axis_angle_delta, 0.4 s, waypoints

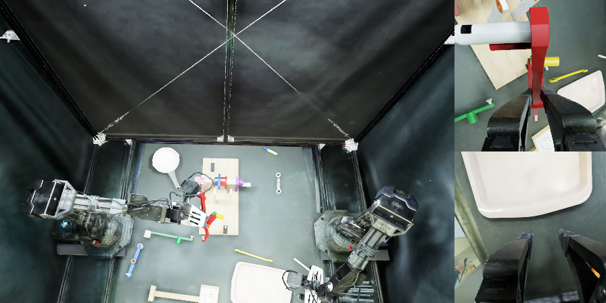R -203 -287 47, 0 30 -95, 95 -30 -10, 28. L 22 73 201, 18 -52 -83, -36 -82 44, 8. Camera -218 11 1249, 43 -1 -90, 2 -100 2

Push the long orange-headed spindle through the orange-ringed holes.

right position: 2.8 -8.0 3.1; rotation: 0.46 -0.68 -0.57 29.9; gripper: 2.8
left position: 10.6 3.1 4.0; rotation: 0.57 -0.50 0.66 31.6; gripper: 0.0
